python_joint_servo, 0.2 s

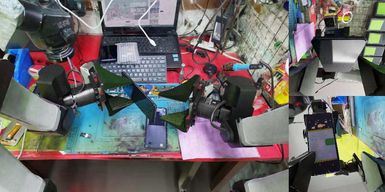R joints 2 81 15 48 -57 79, 257 -60 136, 49 85 -17, -16 -11 -98, 86. L joints -4 93 23 65 61 -88, 285 45 167, 42 -91 -4, 6 -2 100, 75. Camera -80 2 558, 67 -1 -75, -1 -100 0
right.servo_j([0.029, 1.419, 0.264, 0.838, -0.997, 1.387])
right.gripper.move(0.086)
left.servo_j([-0.068, 1.615, 0.397, 1.127, 1.072, -1.531])
left.gripper.move(0.075)

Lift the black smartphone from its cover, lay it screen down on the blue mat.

right.servo_j([0.057, 1.458, 0.292, 1.100, -1.009, 1.501])
right.gripper.move(0.087)
left.servo_j([-0.063, 1.598, 0.369, 1.204, 1.114, -1.566])
left.gripper.move(0.056)
